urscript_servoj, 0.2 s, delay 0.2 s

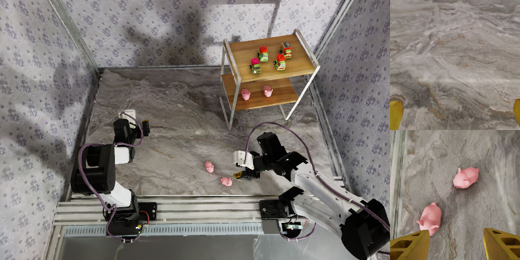R joints 30 53 26 -30 -35 -47, 144 -114 90, 10 71 -70, 99 -9 5, 47. L joints 2 90 23 38 1 1, 381 325 61, 87 4 -49, 4 -100 -2, 93. Camera -149 33 951, 48 1 -88, -1 -100 -2
servoj([0.5203, 0.9212, 0.4524, -0.5319, -0.6129, -0.8205]) # right
rq_move(125) # right
servoj([0.0313, 1.5674, 0.3980, 0.6670, 0.0151, 0.0171]) # left
rq_move(0) # left

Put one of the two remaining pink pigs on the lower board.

servoj([0.5716, 0.9658, 0.4368, -0.5698, -0.6554, -0.8758]) # right
rq_move(122) # right
